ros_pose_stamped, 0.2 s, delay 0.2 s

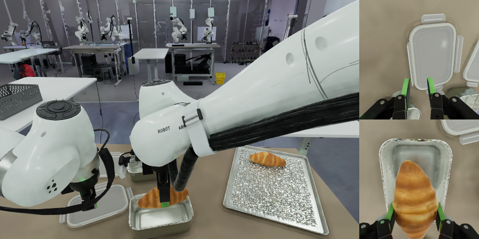R 370 10 106, -1 0 -100, 98 17 -1, 63. L 349 214 112, 29 13 -95, 88 36 32, 28. Camera -80 -44 573, 90 1 -44, 1 -100 -1
right_pose: {position: {x: 0.3704, y: 0.0103, z: 0.1056}, orientation: {x: -0.642, y: -0.766, z: 0.004, w: 0.001}}
right_gripper: {position: 0.0632}
left_pose: {position: {x: 0.3490, y: 0.2136, z: 0.1116}, orientation: {x: 0.547, y: 0.821, z: 0.137, w: 0.086}}
left_gripper: {position: 0.0280}

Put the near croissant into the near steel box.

right_pose: {position: {x: 0.3676, y: 0.0200, z: 0.1055}, orientation: {x: -0.637, y: -0.771, z: 0.003, w: 0.002}}
right_gripper: {position: 0.0228}
left_pose: {position: {x: 0.3466, y: 0.2136, z: 0.1095}, orientation: {x: 0.526, y: 0.834, z: 0.138, w: 0.090}}
left_gripper: {position: 0.0287}
